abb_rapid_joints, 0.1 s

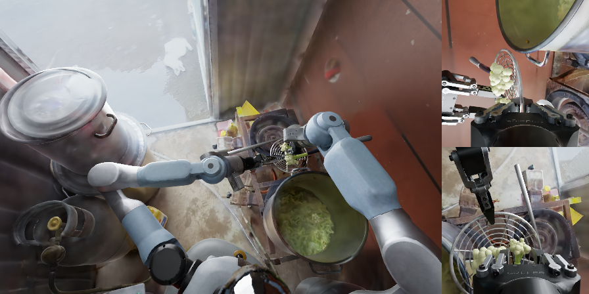R joints -105 -80 83 72 54 -14 -63, 576 47 349, 23 20 -95, 84 46 30, 39. L joints 151 19 -128 -128 3 16 31, 510 72 327, 69 -57 -44, -30 33 -89, 7. Camera 92 92 1155, 39 21 -90, 48 -88 0
T_ROB_R: MoveAbsJ [-104.8,-80.3,83.5,71.9,53.7,-14.2,-62.5], vmax, fine, tool0;
T_ROB_R: g_MoveTo 39.0;
T_ROB_L: MoveAbsJ [151.4,18.8,-128.3,-128.5,3.4,15.6,30.9], vmax, fine, tool0;
T_ROB_L: g_MoveTo 6.6;

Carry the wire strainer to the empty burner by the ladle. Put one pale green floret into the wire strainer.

T_ROB_R: MoveAbsJ [-104.8,-80.4,83.5,71.9,53.7,-14.3,-62.6], vmax, fine, tool0;
T_ROB_R: g_MoveTo 40.4;
T_ROB_L: g_MoveTo 0.0;
